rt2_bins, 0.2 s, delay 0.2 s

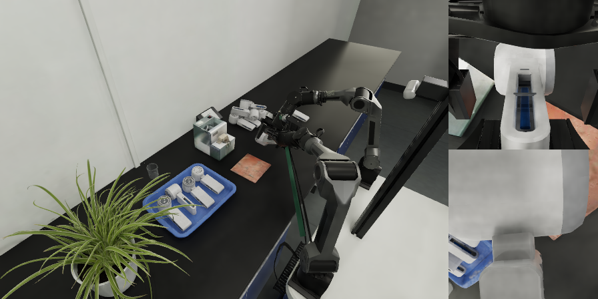R 400 -79 148, 17 59 -79, -71 -48 -52, 83. L 366 -61 183, 71 -40 -58, -70 -51 -50, 20. Camera 0 741 842, 48 -60 -64, -78 -62 0

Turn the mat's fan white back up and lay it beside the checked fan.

0 128 128 129 128 127 128 35 128 128 128 194 103 74 255
